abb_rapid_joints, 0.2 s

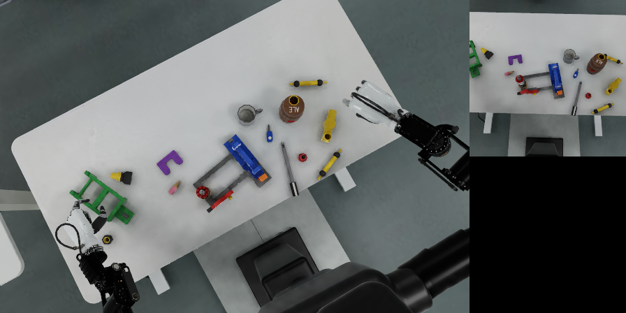R joints 36 -82 51 105 -103 18 6, 408 -352 254, 4 37 -93, 93 32 17, 27, tips -67 133 179, -67 175 195, -65 125 143, -84 131 131, -103 137 120. L joints -42 42 -26 -46 60 12 2, 547 428 71, 52 -58 -62, 81 57 15, 37, tips 38 108 195, 41 178 210, 45 124 155, 66 127 146, 87 134 139. Camera 343 54 1395, 9 -5 -99, -48 -88 0
T_ROB_R: MoveAbsJ [36.2,-82.2,50.6,104.5,-103.0,18.3,6.2], vmax, fine, tool0;
T_ROB_R: g_MoveTo 27.0;
T_ROB_R: Set_thumb [-66.9,133.0,179.3];
T_ROB_R: Set_index [-67.1,175.0,195.2];
T_ROB_R: Set_middle [-65.3,125.0,142.6];
T_ROB_R: Set_ring [-83.9,131.1,130.7];
T_ROB_R: Set_little [-102.6,137.3,119.6];
T_ROB_L: MoveAbsJ [-42.5,42.1,-25.9,-46.3,59.5,12.0,2.1], vmax, fine, tool0;
T_ROB_L: g_MoveTo 37.1;
T_ROB_L: Set_thumb [38.3,108.1,195.2];
T_ROB_L: Set_index [41.1,178.0,209.8];
T_ROB_L: Set_middle [45.5,124.2,154.6];
T_ROB_L: Set_ring [66.3,127.2,145.6];
T_ROB_L: Set_little [86.8,133.9,139.3];

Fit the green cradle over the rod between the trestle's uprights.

T_ROB_R: g_MoveTo 29.1;
T_ROB_R: Set_thumb [-66.9,133.3,179.1];
T_ROB_R: Set_index [-67.2,174.5,195.2];
T_ROB_L: MoveAbsJ [-43.1,41.5,-25.7,-45.2,59.8,11.5,2.1], vmax, fine, tool0;
T_ROB_L: g_MoveTo 33.9;
T_ROB_L: Set_thumb [38.2,107.2,195.2];
T_ROB_L: Set_index [41.1,178.2,209.8];
